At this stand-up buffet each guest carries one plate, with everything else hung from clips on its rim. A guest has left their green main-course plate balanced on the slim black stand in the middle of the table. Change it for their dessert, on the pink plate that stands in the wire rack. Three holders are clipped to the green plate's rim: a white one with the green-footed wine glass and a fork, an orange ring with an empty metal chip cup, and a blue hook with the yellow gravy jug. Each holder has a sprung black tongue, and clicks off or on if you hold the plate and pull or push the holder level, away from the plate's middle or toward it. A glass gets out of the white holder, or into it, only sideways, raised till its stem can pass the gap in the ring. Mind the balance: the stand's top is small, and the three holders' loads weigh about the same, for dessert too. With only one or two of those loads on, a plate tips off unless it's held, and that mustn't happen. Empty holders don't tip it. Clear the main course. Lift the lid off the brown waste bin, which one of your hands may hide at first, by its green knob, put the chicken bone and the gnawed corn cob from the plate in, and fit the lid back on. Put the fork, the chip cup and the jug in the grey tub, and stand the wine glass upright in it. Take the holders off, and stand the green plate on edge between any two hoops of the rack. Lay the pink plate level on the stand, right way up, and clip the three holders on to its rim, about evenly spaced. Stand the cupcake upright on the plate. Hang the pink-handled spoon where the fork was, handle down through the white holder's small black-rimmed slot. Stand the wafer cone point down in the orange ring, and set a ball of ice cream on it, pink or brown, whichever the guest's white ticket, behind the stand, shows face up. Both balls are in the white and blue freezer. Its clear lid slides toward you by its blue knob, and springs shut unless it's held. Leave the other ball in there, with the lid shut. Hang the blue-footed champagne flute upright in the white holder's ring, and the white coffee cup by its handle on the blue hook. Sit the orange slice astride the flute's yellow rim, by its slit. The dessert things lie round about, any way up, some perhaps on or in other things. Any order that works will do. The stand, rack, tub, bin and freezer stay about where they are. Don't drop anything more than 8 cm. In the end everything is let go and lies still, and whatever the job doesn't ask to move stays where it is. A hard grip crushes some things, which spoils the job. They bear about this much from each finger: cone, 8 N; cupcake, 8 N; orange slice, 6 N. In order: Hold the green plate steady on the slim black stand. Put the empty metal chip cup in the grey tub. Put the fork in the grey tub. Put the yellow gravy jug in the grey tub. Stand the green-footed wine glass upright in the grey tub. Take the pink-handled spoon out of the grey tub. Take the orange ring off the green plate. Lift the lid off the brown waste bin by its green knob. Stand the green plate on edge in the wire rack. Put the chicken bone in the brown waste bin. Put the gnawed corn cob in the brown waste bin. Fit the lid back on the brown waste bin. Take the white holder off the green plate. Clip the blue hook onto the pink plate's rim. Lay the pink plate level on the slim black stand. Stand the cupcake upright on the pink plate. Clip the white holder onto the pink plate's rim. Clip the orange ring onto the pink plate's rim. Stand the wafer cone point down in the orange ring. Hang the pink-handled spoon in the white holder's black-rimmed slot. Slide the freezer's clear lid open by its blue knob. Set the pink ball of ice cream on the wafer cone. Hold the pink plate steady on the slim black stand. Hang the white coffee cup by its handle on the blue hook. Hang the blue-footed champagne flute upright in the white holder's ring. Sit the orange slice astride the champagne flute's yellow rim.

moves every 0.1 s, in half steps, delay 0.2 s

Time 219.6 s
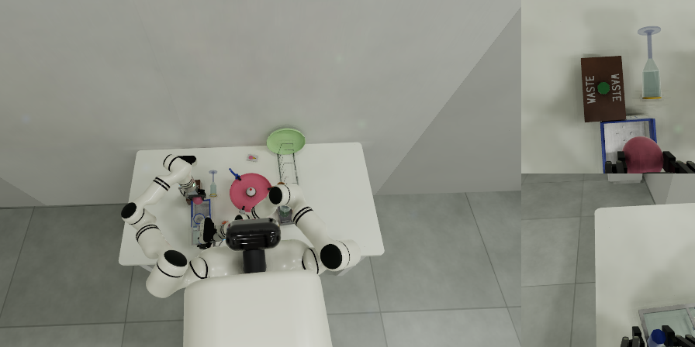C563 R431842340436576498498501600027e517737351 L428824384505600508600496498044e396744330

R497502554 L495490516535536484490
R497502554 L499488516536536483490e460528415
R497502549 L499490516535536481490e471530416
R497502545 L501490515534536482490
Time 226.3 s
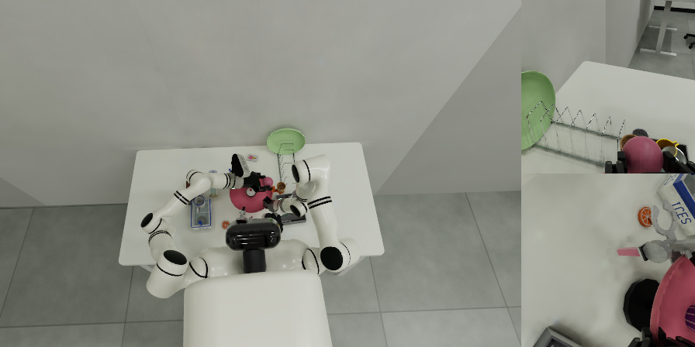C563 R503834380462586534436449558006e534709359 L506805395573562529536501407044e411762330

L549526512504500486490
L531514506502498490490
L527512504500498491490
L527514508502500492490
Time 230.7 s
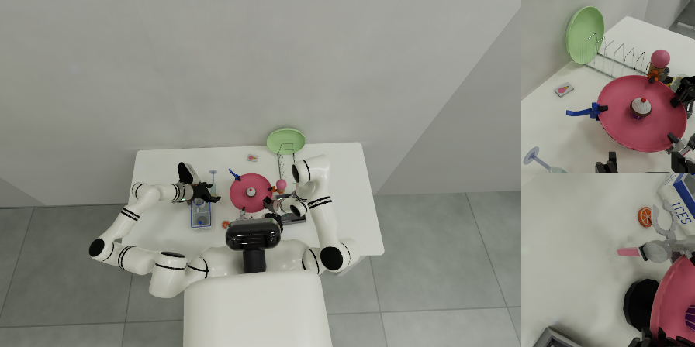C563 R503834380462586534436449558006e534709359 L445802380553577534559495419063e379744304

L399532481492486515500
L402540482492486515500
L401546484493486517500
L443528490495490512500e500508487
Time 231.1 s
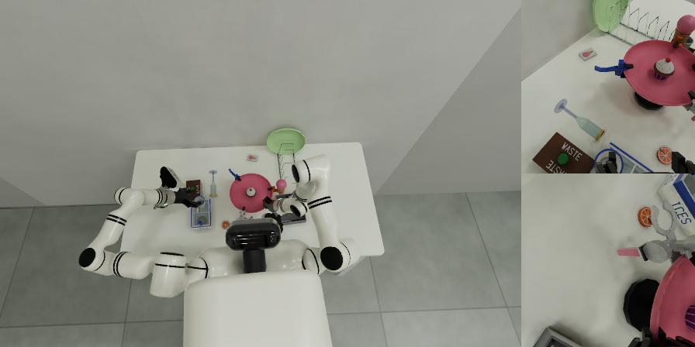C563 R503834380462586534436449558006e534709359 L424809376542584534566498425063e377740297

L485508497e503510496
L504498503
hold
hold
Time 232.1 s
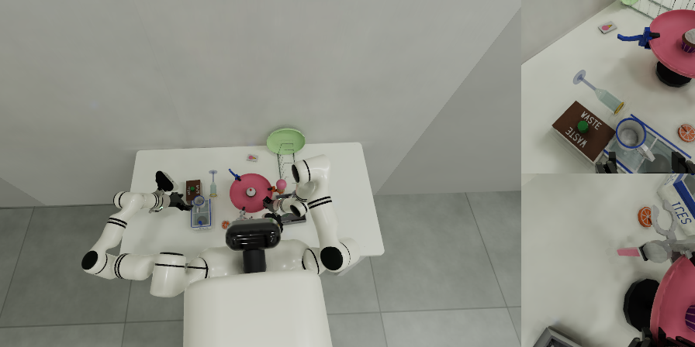C563 R503834380462586534436449558006e534709359 L420820378536587535570500429063e379746297

L527554524502498499500
L525550521
L522544520499498498500
L519538519
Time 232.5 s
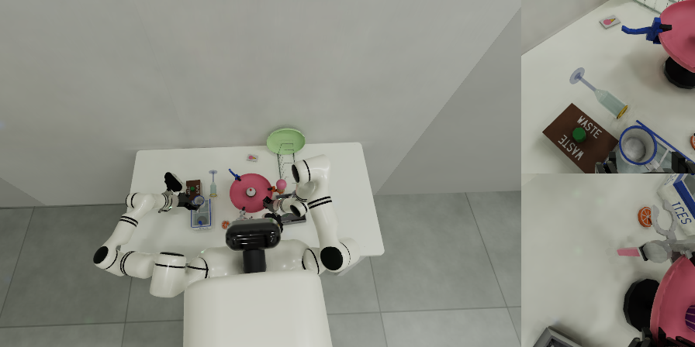C563 R503834380462586534436449558006e534709359 L424831382535587535571499430063e383752302

L517534516
L514528513
L513524511
L508514507
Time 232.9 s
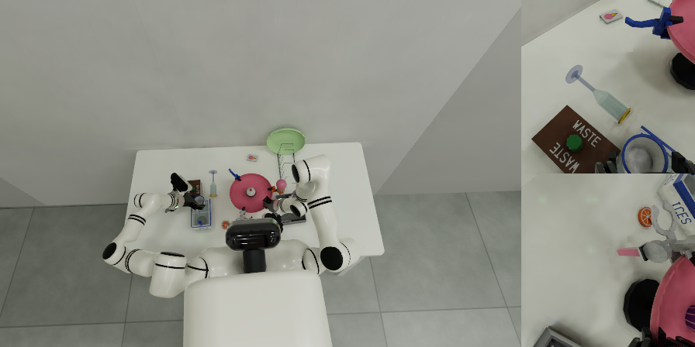C563 R503834380462586534436449558006e534709359 L427838386536587535572498430063e386757305

L503504501
L500500500501500502460
L500500500501500502460
L500500500500500500460
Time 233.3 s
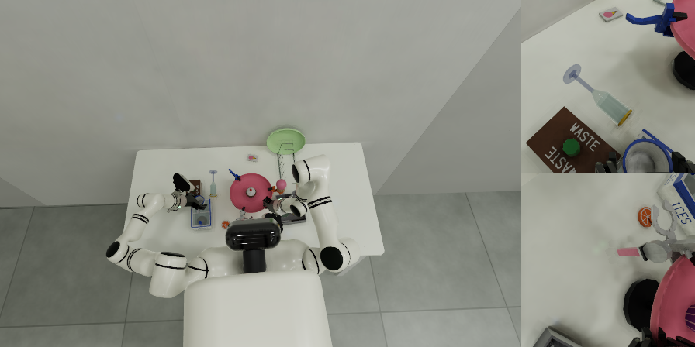C563 R503834380462586534436449558006e534709359 L429839386535587535572499431050e387758306

L498500501500500500460
L498500501500500500460
L498500501500500500460
hold
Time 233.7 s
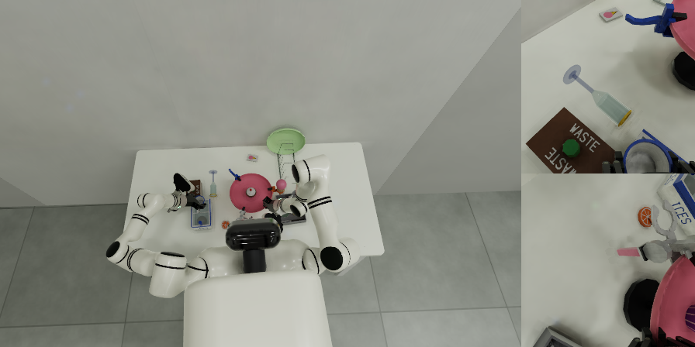C563 R503834380462586534436449558006e534709359 L429839386536587535572499430049e387757306

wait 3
L500480500
L500458500500498500490
L506458506500492496490
L508470507497488490490
L513478511492476481490
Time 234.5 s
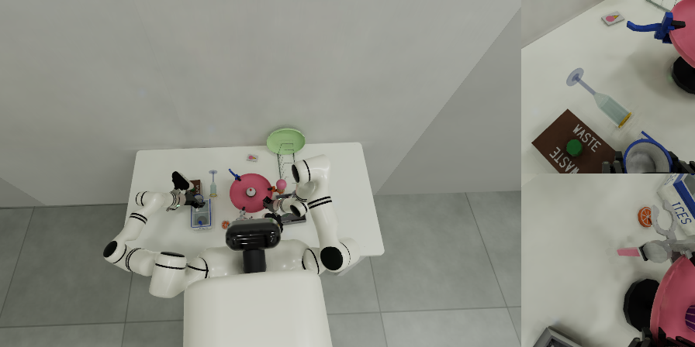C563 R503834380462586534436449558006e534709359 L428834387535586536574498433049e386756306

L517480518489464474490
L519482519487458471490
L524482519486454469490
L522482520485454467490
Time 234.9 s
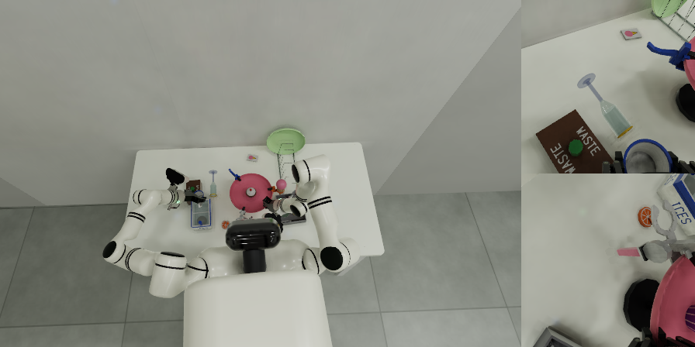C563 R503834380462586534436449558006e534709359 L430830390540583538587480454049e386756306

L523482522486456469490
L521482523486454469490
L520482521486454469490
L520482521486454469490
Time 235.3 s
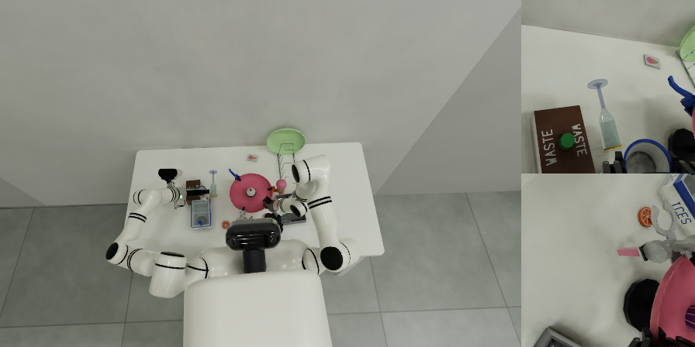C563 R503834380462586534436449558006e534709359 L434826395544578544589455491049e388759305

L520480521487456471490
L523480522489456470490e519526492
L521480523489456470490e523530492
L522482520486454469490
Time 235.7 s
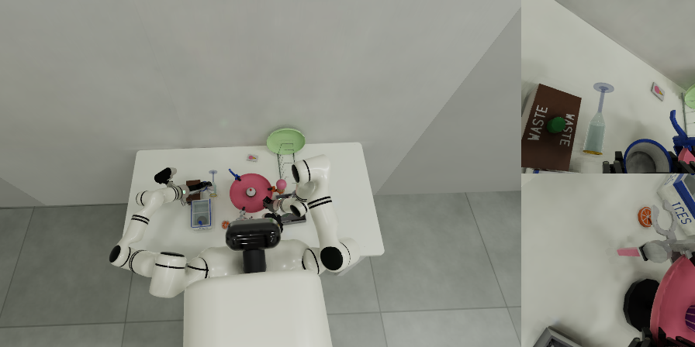C563 R503834380462586534436449558006e534709359 L437822399544574551573437526049e390762304

L522482520486454469490
L522482520487456471490
L520482521487456471490
L520480521487456471490
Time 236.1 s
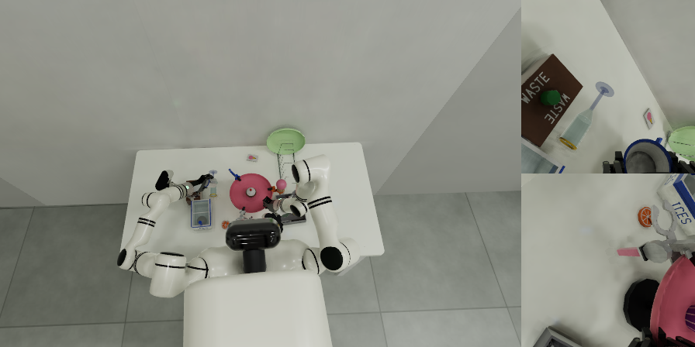C563 R503834380462586534436449558006e534709359 L441819404541570558542429556049e395767304

L523480522487456471490
L523478522489456470490
L525478521489456470490
L523480522487456471490
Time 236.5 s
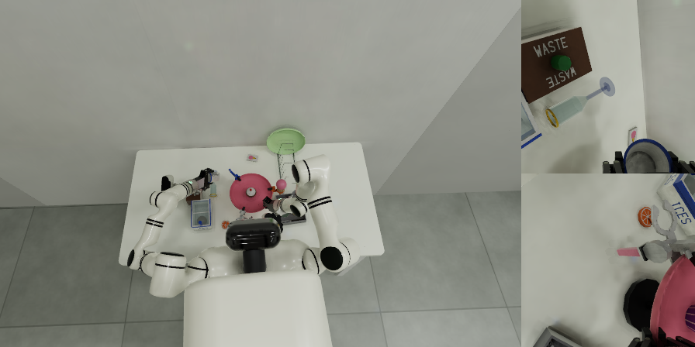C563 R503834380462586534436449558006e534709359 L443816408535568564503431572049e402772305

L526480523486456469490
L518486513493476483490
L511492503
L503496501
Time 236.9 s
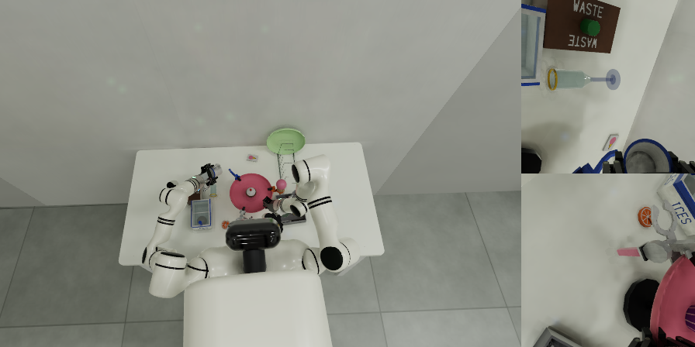C563 R503834380462586534436449558006e534709359 L447813412529568567470440574049e409776309

L503496501
L503496501
L503496501
L503496501
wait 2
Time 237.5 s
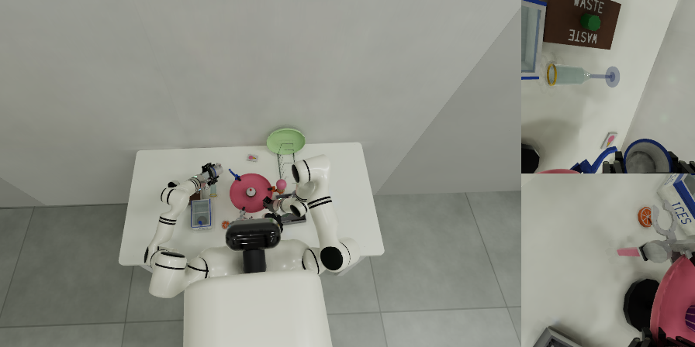C563 R503834380462586534436449558006e534709359 L447813412528568567470440574049e411777309

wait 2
L500518521504498498490
L499534541505496497490
L497546545502494495490
L499546546499494494490
L501552540497496495490e502488529
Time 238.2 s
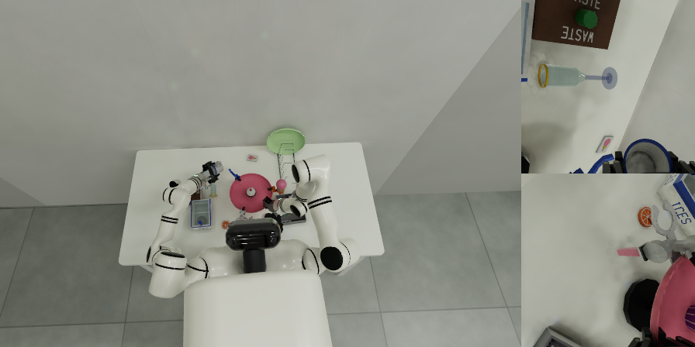C563 R503834380462586534436449558006e534709359 L447818418529566569467439572049e413777311

L507552535495498496490e500486530
L512556523
L522556516501502502490
L531560504502506504490
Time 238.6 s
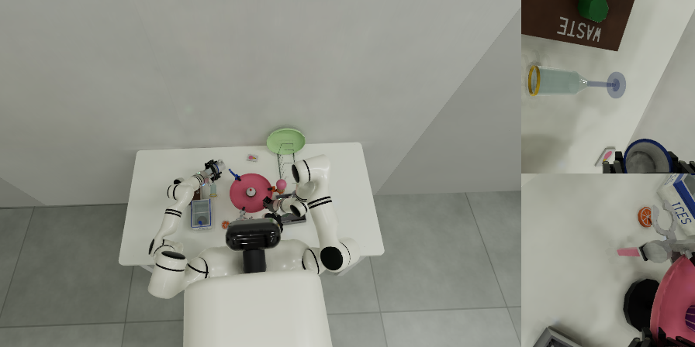C563 R503834380462586534436449558006e534709359 L447829425529567568463442572049e415776315

L531554499502504504490
L521532498e499496507
L519512488e489498497
L513500482
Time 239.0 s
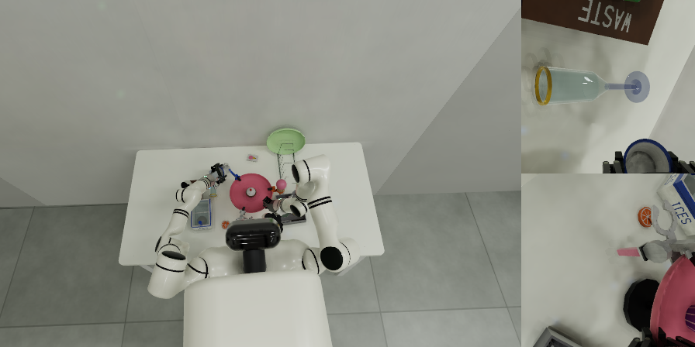C563 R503834380462586534436449558006e534709359 L454840425530567568465441573049e419777316

L509502484
L509508484
L509506484
L510506485e488498495
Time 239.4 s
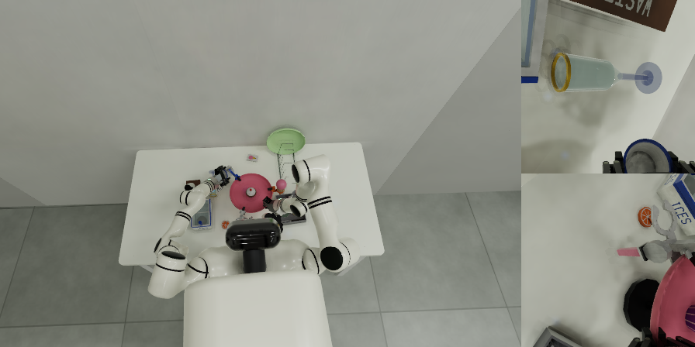C563 R503834380462586534436449558006e534709359 L456839423529567569466440572049e418777315

L507508487e483496498
L502506490
L504504491
L506506490
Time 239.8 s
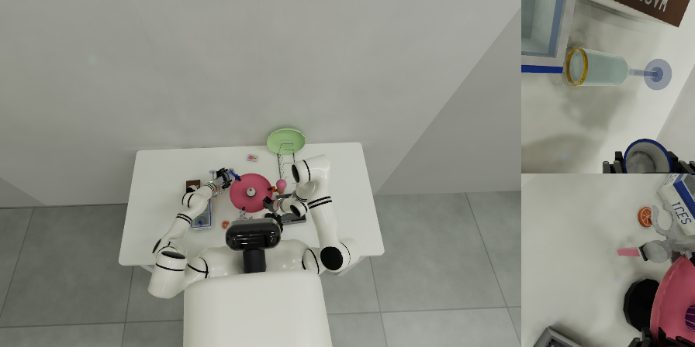C563 R503834380462586534436449558006e534709359 L458840420529567568466440573049e417778313

L506506490
L504510491e488494502
L503512494e485492506
L496506500
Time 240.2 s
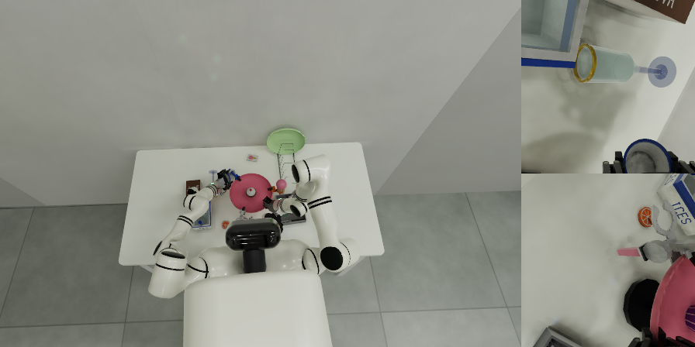C563 R503834380462586534436449558006e534709359 L460841418530567568465441573049e417778312

L496502500
hold
hold
hold
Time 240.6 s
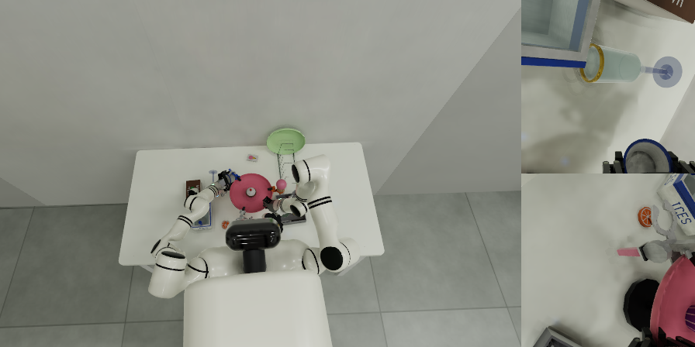C563 R503834380462586534436449558006e534709359 L460842418529567568466440573049e416777313

hold
L498502501501502502514
L498502501500502500509
L497502499498500501507
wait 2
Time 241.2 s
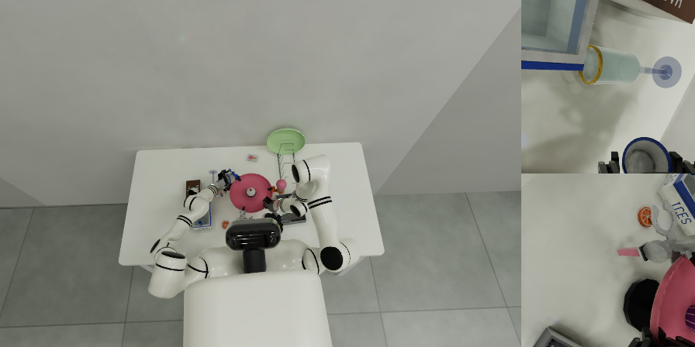C563 R503834380462586534436449558006e534709359 L459842418529567568467440573058e415777313

hold
L495486487
L488472473
L479470464499496498500
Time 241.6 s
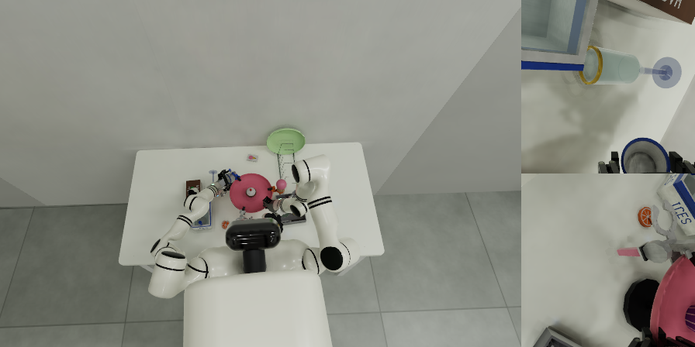C563 R503834380462586534436449558006e534709359 L460841417530567568467440573058e415777311

L472472460496492497500
L474484473491482496500
L476494485489474492500e507506492
L481500490484462486495e519508501
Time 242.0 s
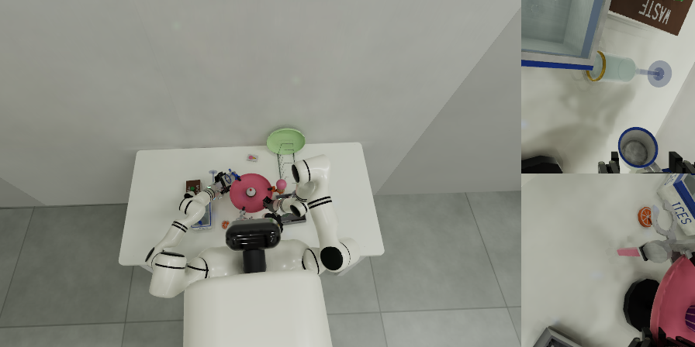C563 R503834380462586534436449558006e534709359 L456835411527568568460443572058e413779306

L475502491480456483495
L478498493480454483500
L480500492480452483500
L482500491481454481500e512492532
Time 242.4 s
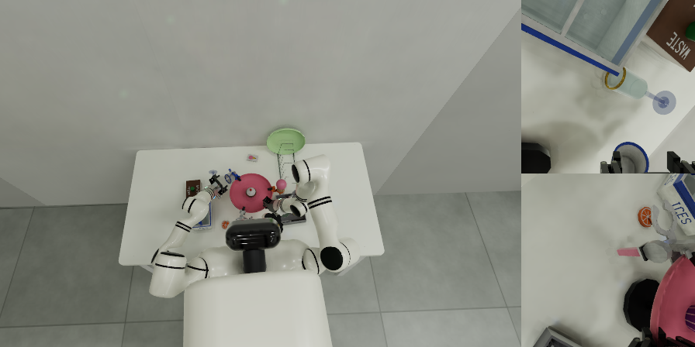C563 R503834380462586534436449558006e534709359 L450835409514575565432459561053e417780307

L479500491481454481500e496484540
L469500494479454486494
L474500493478454484494
L480500492479454482500
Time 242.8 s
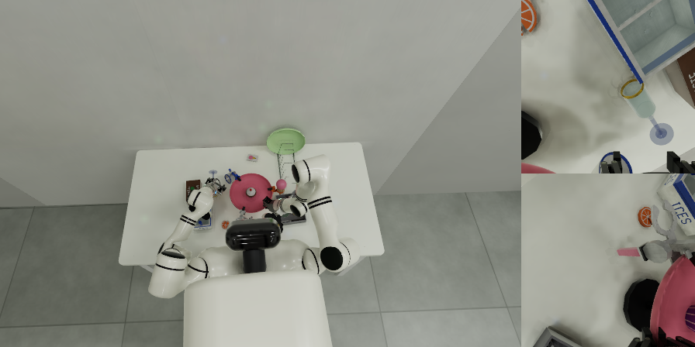C563 R503834380462586534436449558006e534709359 L446835407503583556410479537051e422778314

L479500491479452482500e496472548
L479500491479452482500e488466549
L471496493480454483500
L482498496488474490500
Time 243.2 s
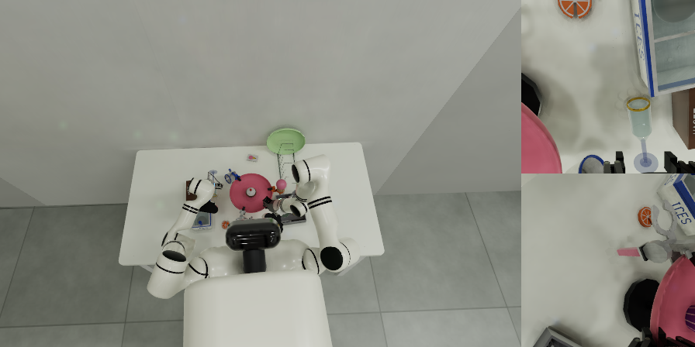C563 R503834380462586534436449558006e534709359 L442836405498590543400496504048e424775322

L496498500497496499500
hold
hold
hold
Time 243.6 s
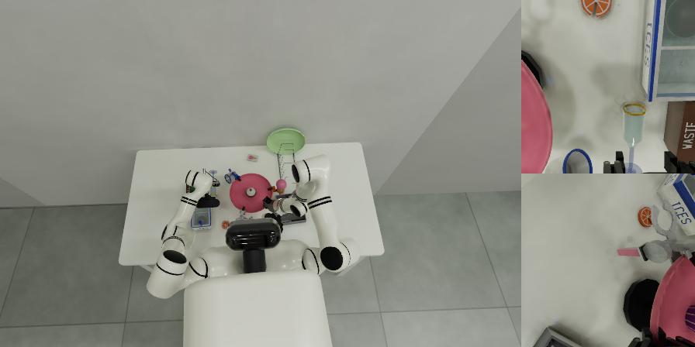C563 R503834380462586534436449558006e534709359 L440835405498592538400500493048e424772326

L497528499
L497556499
L498572496497498499500
L499570498e496500500
L500540500e490496503
L495512498
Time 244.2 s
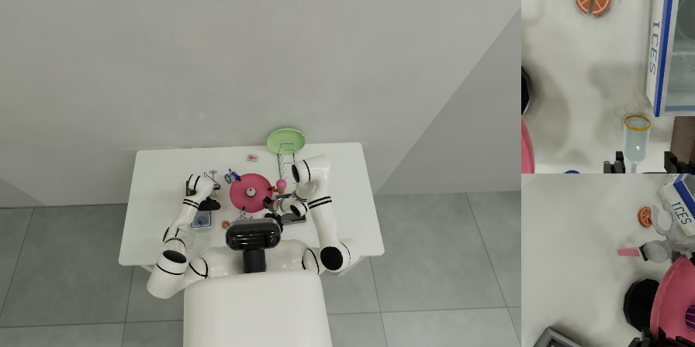C563 R503834380462586534436449558006e534709359 L440848405498593538400501492048e425773324

L498514508
L499528512
L502532512
L502530512
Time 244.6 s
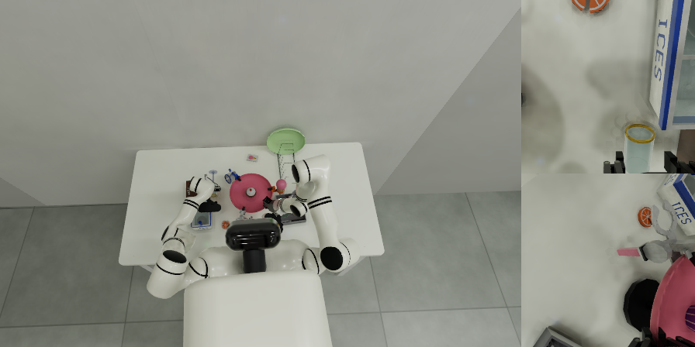C563 R503834380462586534436449558006e534709359 L439852406497593537400500492048e424773325

L501526511e499486519
L503520510e496484518
L498508508
hold
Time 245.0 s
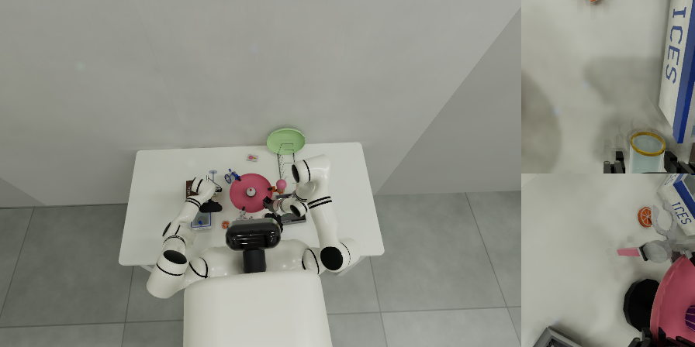C563 R503834380462586534436449558006e534709359 L439858408497593537400500492048e425771327

L500500500500500500460
L500500500498500501460
L500500500500498500466
L500500500500498500467
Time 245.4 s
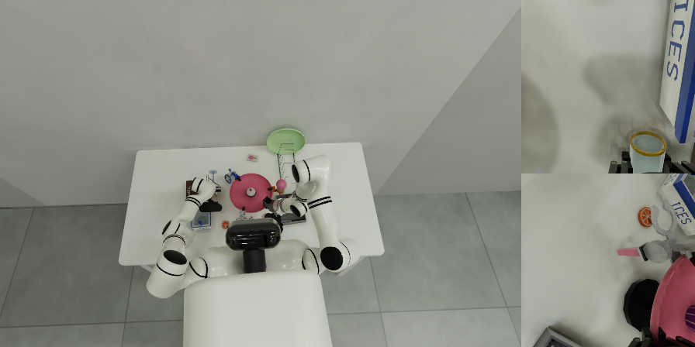C563 R503834380462586534436449558006e534709359 L439858409497593537400500492034e425771328

L499502498500500500467
hold
hold
hold
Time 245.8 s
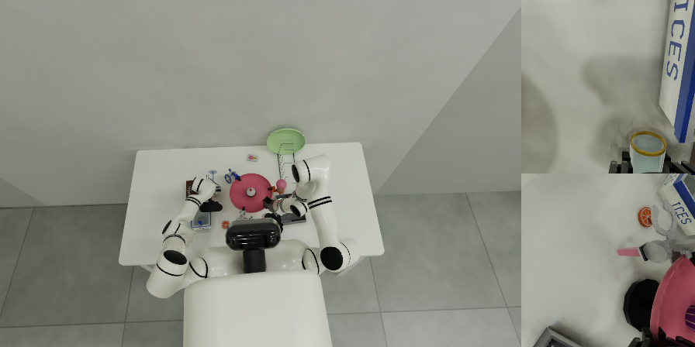C563 R503834380462586534436449558006e534709359 L439858409497593537400500492034e425770328

hold
L500480500
L502460499
L499458498498496496490
L501468493496490493490
L509466486493480488490
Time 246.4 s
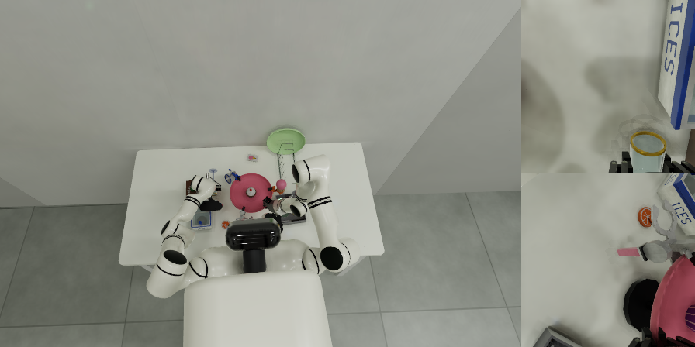C563 R503834380462586534436449558006e534709359 L440852408498593537400502491034e424770328

L516462478490472481490e483488507
L523456472489466474490e479488507
L523450467487460471490
L527450456483458468490
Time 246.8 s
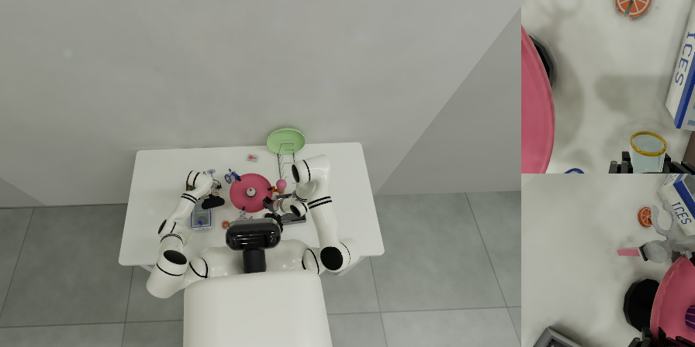C563 R503834380462586534436449558006e534709359 L443845404505595531406514470034e421769329

L526454450483458468490
L527456445482458466490
L528460438480460467490
L528462433480460467490
